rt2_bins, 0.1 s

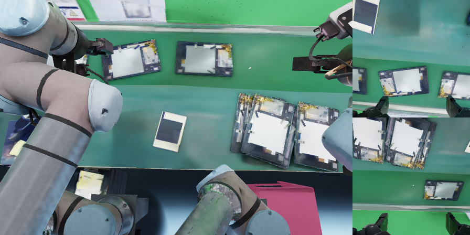R 374 -293 425, 49 -1 -87, 0 100 -1, 88. L 456 256 311, 35 1 -94, -8 100 -2, 87. Camera 104 10 878, 29 1 -96, 3 -100 0

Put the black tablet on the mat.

0 128 128 128 128 128 128 0 141 122 109 128 134 131 29
